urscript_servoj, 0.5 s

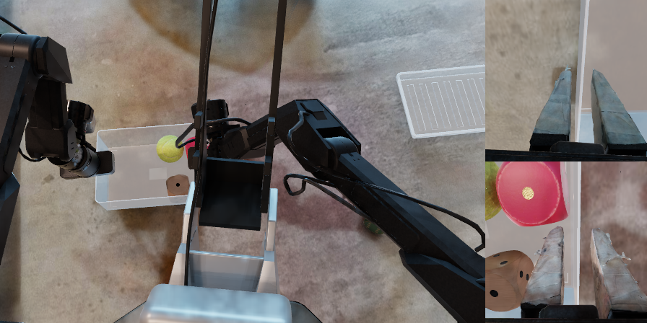R joints 45 157 -126 -10 -33 7, 350 78 53, 35 15 -93, 16 -98 -10, 19. L joints 0 128 -50 -54 -4 -10, 297 321 54, 21 -6 -98, 17 -98 10, 19. Camera -139 -34 1153, 41 4 -91, 9 -100 0
servoj([0.7782, 2.7364, -2.1941, -0.1772, -0.5746, 0.1308]) # right
rq_move(206) # right
servoj([0.0081, 2.2329, -0.8677, -0.9377, -0.0662, -0.1723]) # left
rq_move(206) # left

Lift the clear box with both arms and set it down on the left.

servoj([0.8384, 2.4927, -1.8528, -0.2413, -0.6235, 0.1577]) # right
rq_move(40) # right
servoj([0.0332, 2.0029, -0.6764, -0.9052, -0.0906, -0.1634]) # left
rq_move(40) # left
